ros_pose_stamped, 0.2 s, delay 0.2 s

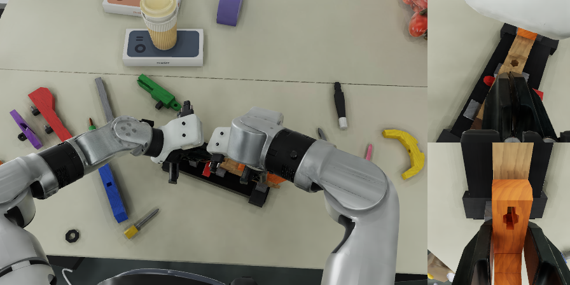R 294 -72 58, -2 -11 -99, 97 -23 1, 20. L 312 20 69, 15 -82 -55, -98 -18 -1, 0. Camera 62 -18 683, 41 6 -91, 14 -99 0
right_pose: {position: {x: 0.2940, y: -0.0720, z: 0.0581}, orientation: {x: 0.782, y: 0.621, z: -0.041, w: 0.037}}
right_gripper: {position: 0.0198}
left_pose: {position: {x: 0.3124, y: 0.0205, z: 0.0691}, orientation: {x: 0.674, y: -0.565, z: 0.366, w: 0.303}}
left_gripper: {position: 0.0000}

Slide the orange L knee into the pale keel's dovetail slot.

right_pose: {position: {x: 0.2943, y: -0.0710, z: 0.0605}, orientation: {x: 0.783, y: 0.620, z: -0.039, w: 0.039}}
right_gripper: {position: 0.0086}
left_pose: {position: {x: 0.3130, y: 0.0214, z: 0.0679}, orientation: {x: 0.679, y: -0.566, z: 0.356, w: 0.301}}
